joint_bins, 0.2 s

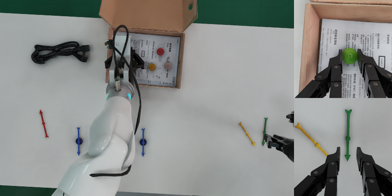R joints -60 47 64 61 -75 -73 109, 406 -367 48, 0 0 -100, -7 -100 0, 25. L joints 72 -94 -48 -32 82 38 -137, 685 110 23, 53 0 -85, 0 -100 0, 23. Camera 589 40 835, -7 0 -100, 2 -100 0

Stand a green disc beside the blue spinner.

128 128 128 128 128 128 128 63 124 132 127 120 128 127 127 0
